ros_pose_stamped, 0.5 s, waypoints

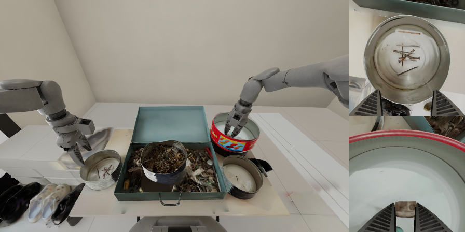R 603 -317 118, 8 4 -100, 61 79 7, 29. L 419 445 161, 0 0 -100, -99 -17 0, 77. Base. Camera 46 24 682, 80 0 -60, 0 -100 0
right_pose: {position: {x: 0.6031, y: -0.3169, z: 0.1176}, orientation: {x: 0.326, y: 0.944, z: 0.029, w: 0.030}}
right_gripper: {position: 0.0290}
left_pose: {position: {x: 0.4187, y: 0.4451, z: 0.1611}, orientation: {x: 0.764, y: -0.645, z: -0.002, w: 0.001}}
left_gripper: {position: 0.0775}
base: {forward: 0.0000, left: 0.0000, turn_left: 0.000}

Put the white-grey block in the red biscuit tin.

right_pose: {position: {x: 0.6018, y: -0.3153, z: 0.1155}, orientation: {x: 0.326, y: 0.944, z: 0.034, w: 0.030}}
right_gripper: {position: 0.0461}
left_pose: {position: {x: 0.4187, y: 0.4451, z: 0.1612}, orientation: {x: 0.764, y: -0.645, z: -0.002, w: 0.001}}
left_gripper: {position: 0.0778}
